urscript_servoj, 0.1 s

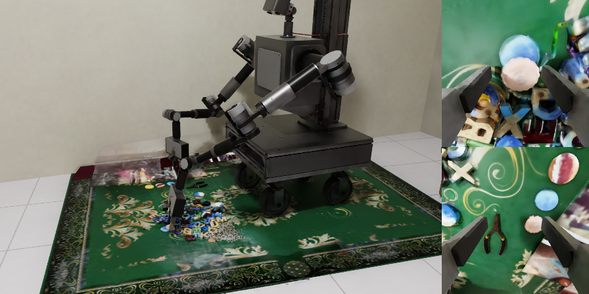R joints 127 -73 -122 -75 32 99 5, 460 -283 113, 0 0 -100, 35 -94 0, 55. L joints -145 -99 16 37 122 48 -60, 598 111 27, 27 -2 -96, -8 -100 0, 51. Camera 904 1614 945, -32 -88 -34, -94 34 0
servoj([2.2103, -1.2703, -2.1364, -1.3046, 0.5510, 1.7280, 0.0838]) # right
rq_move(85) # right
servoj([-2.5308, -1.7243, 0.2876, 0.6402, 2.1233, 0.8401, -1.0555]) # left
rq_move(98) # left

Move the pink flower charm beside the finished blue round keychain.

servoj([2.1999, -1.2658, -2.1362, -1.3136, 0.5471, 1.7215, 0.0915]) # right
rq_move(88) # right
servoj([-2.5289, -1.7259, 0.2830, 0.6345, 2.1150, 0.8364, -1.0433]) # left
rq_move(96) # left
